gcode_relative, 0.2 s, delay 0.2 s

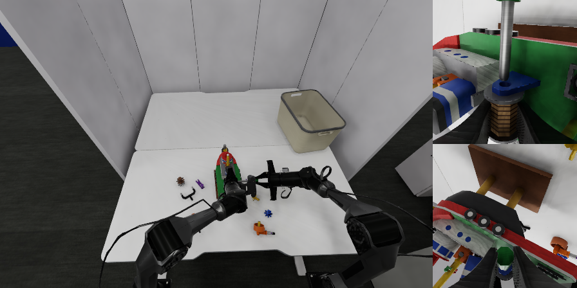R 379 -103 169, 34 72 -60, -87 -1 -50, 15. L 374 18 169, 70 6 -71, -71 -5 -70, 22. Camera -45 70 929, 65 0 -76, -3 -100 -3

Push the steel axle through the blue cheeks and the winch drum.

T1 G91 G1 X0.3 Y1.3 Z0.0 A0.0 B-0.3 C0.5 S0.0
T2 G91 G1 X0.0 Y0.0 Z0.0 A0.0 B0.0 C0.0 S0.0
